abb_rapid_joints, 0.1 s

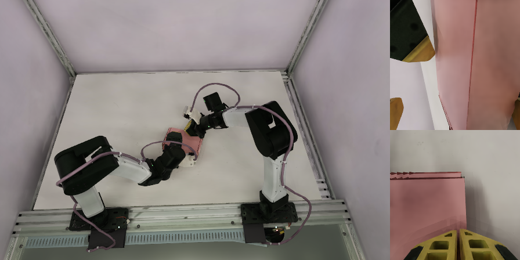R joints 26 113 63 -5 -40 -31, 349 -13 53, 9 77 -63, 95 -26 -18, 0. L joints -60 100 32 28 -39 63, 275 32 56, 84 -21 -50, -48 13 -87, 89. Camera -179 -23 900, 53 -3 -85, -4 -100 1
T_ROB_R: MoveAbsJ [26.3,113.3,62.9,-5.3,-40.4,-31.4], vmax, fine, tool0;
T_ROB_R: g_MoveTo 0.0;
T_ROB_L: MoveAbsJ [-60.5,100.0,32.3,28.3,-39.0,62.9], vmax, fine, tool0;
T_ROB_L: g_MoveTo 89.5;

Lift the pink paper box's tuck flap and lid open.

T_ROB_R: MoveAbsJ [26.3,113.2,62.7,-5.9,-39.9,-31.2], vmax, fine, tool0;
T_ROB_L: MoveAbsJ [-59.9,100.5,33.6,28.0,-36.9,64.1], vmax, fine, tool0;
